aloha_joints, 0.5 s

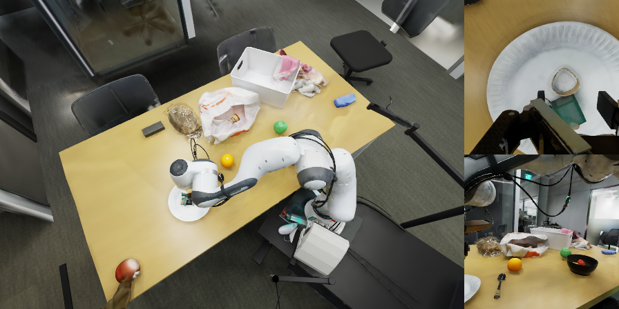R joints 24 25 14 -96 -9 120 5, 531 392 86, -1 -1 -100, -59 81 0, 59. Camera 175 538 1194, 28 -35 -89, -78 -63 0
[0.423, 0.435, 0.249, -1.682, -0.151, 2.086, 0.086, 0.68]

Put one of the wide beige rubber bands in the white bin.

[0.425, 0.518, 0.243, -1.730, -0.183, 2.230, 0.100, 0.69]
